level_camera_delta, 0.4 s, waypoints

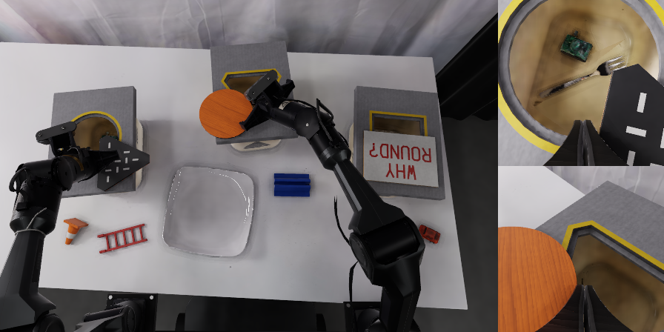R -2 692 386, -58 56 59, 71 -1 71, 0. L -374 694 220, -14 90 41, 95 0 31, 0. Camera 859, -1 96 29, 100 1 0

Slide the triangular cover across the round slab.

R500500500500500499500 L500491502502500500500
